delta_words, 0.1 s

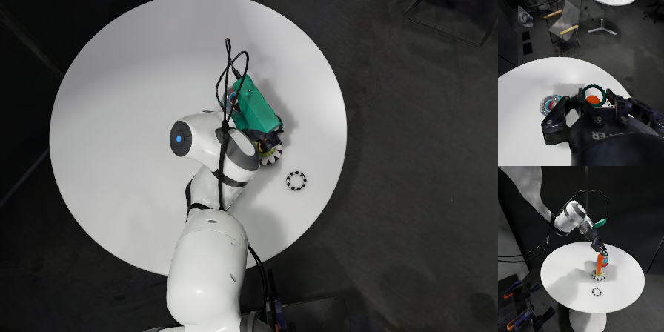R 51 1072 351, 56 75 35, 52 0 -85, 61. Camera 1294, -1 98 22, 100 1 0

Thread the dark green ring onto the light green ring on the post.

R left 3 down 6 near 2 close 40
